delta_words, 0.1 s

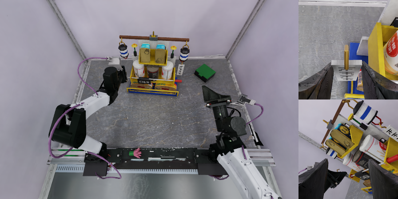R 246 557 361, -11 -30 95, 46 83 32, 50. L -188 671 565, 7 27 96, 100 -7 -6, 34. Camera 857, -3 87 49, 100 3 0

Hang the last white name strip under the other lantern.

R right 0 open 1 L right 19 up 48 away 33 tipaway 15 cw 4 tipleft 3 close 34
